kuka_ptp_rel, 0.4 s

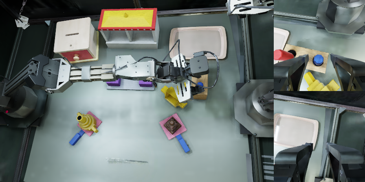R joints -66 -36 36 -7 65 18, 243 -376 222, 42 7 -90, 17 -99 0, 22. L joints 3 54 -53 7 46 -10, 55 -247 111, 12 -68 -73, -99 -17 -1, 44. Camera -241 -192 854, 33 20 -92, 7 -98 -18

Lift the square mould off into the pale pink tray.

R: GRIP(22.8)
L: PTP_REL {A1 8.53, A2 -11.38, A3 14.63, A4 -28.18, A5 4.77, A6 36.32}
L: GRIP(44.3)
